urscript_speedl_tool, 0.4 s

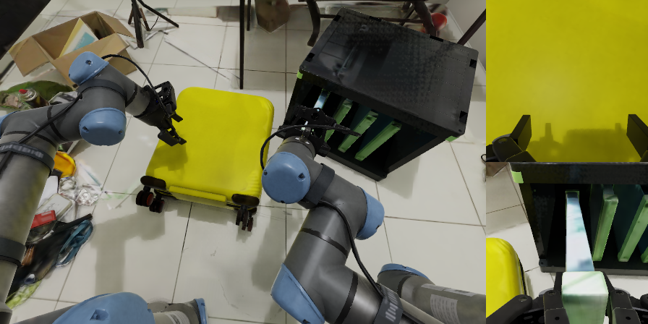R 182 490 325, 38 61 70, 88 0 -48, 34. L -201 582 390, 41 91 10, 25 0 -97, 88. Camera 855, 0 90 43, 100 -1 0

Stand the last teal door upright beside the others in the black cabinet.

speedl(in_tool([0.031, 0.003, 0.193, -0.04, 0.34, 0.02]), a=5) # right
rq_move(254) # right
speedl(in_tool([0.000, 0.000, 0.000, 0.00, 0.00, 0.00]), a=5) # left
rq_move(0) # left
